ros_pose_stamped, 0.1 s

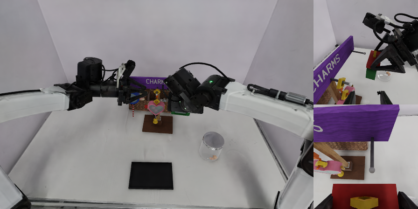R 343 -110 249, 74 2 -67, -2 -100 -5, 76. L 346 39 302, 21 -96 -18, -98 -21 0, 30. Camera -163 -11 691, 75 0 -67, 2 -100 2
right_pose: {position: {x: 0.3433, y: -0.1103, z: 0.2489}, orientation: {x: -0.915, y: 0.019, z: -0.403, w: 0.017}}
right_gripper: {position: 0.0759}
left_pose: {position: {x: 0.3460, y: 0.0388, z: 0.3015}, orientation: {x: 0.597, y: -0.482, z: 0.499, w: 0.402}}
left_gripper: {position: 0.0302}

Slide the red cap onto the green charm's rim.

right_pose: {position: {x: 0.3475, y: -0.1212, z: 0.2373}, orientation: {x: -0.916, y: 0.023, z: -0.401, w: -0.028}}
right_gripper: {position: 0.0711}
left_gripper: {position: 0.0294}
